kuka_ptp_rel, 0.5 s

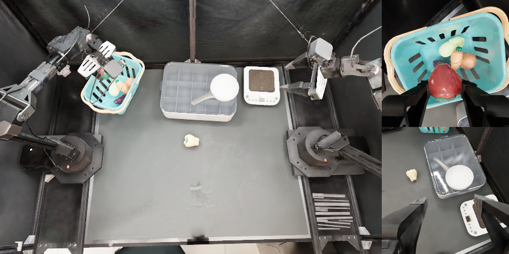R joints -61 -50 28 32 71 -42, 138 -270 371, 27 74 -62, 95 -32 3, 71. L joints 63 -11 20 1 79 101, 277 331 194, 1 -2 -100, 78 -62 2, 47. Camera -271 22 1069, 35 -1 -94, -3 -100 0

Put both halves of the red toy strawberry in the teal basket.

L: PTP_REL {A1 3.85, A2 4.31, A3 8.23, A4 0.13, A5 -13.03, A6 3.28}
L: GRIP(42.2)
